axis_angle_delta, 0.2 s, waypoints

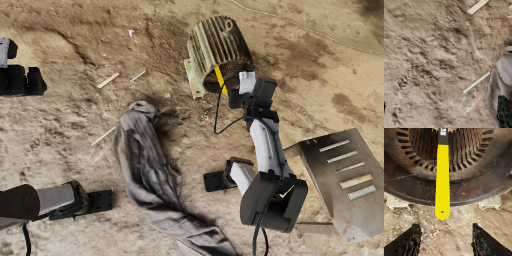R 304 -327 164, 82 1 -57, 2 -100 2, 45. L 272 307 320, 46 0 -89, -1 -100 -1, 94. Camera -103 -22 778, 40 -16 -90, -18 -98 10

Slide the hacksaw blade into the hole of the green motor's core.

right position: -0.8 0.5 -1.1; rotation: 0.34 0.90 0.27 3.2; gripper: 4.6
left position: 0.0 0.0 0.0
